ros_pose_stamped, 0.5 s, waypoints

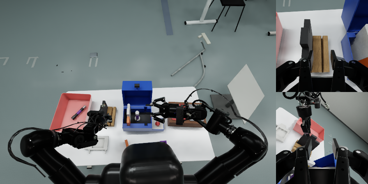R 358 -53 386, 20 95 -22, 77 -1 63, 44. L 408 218 193, 66 -10 -75, -11 -99 4, 38. Camera 32 2 1157, 49 -1 -87, -3 -100 -1
right_pose: {position: {x: 0.3582, y: -0.0528, z: 0.3858}, orientation: {x: -0.398, y: -0.673, z: -0.590, w: 0.201}}
right_gripper: {position: 0.0436}
left_pose: {position: {x: 0.4079, y: 0.2183, z: 0.1930}, orientation: {x: 0.933, y: -0.042, z: 0.355, w: 0.040}}
left_gripper: {position: 0.0376}

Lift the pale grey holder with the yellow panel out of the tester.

right_pose: {position: {x: 0.3582, y: -0.0528, z: 0.3857}, orientation: {x: -0.398, y: -0.673, z: -0.590, w: 0.201}}
right_gripper: {position: 0.0441}
left_pose: {position: {x: 0.4054, y: 0.0852, z: 0.2016}, orientation: {x: 0.941, y: -0.027, z: 0.338, w: 0.022}}
left_gripper: {position: 0.0433}
